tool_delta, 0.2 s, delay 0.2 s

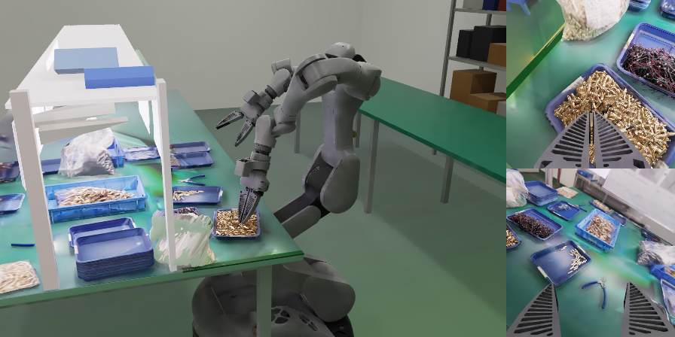R -108 596 2035, -71 64 -28, -61 -37 70, 119. L -35 768 1584, -27 91 -30, -74 0 67, 5. Camera 812, 0 34 94, 100 0 0

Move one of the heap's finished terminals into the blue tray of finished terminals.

R500500500500500500501 L508509476497500505498
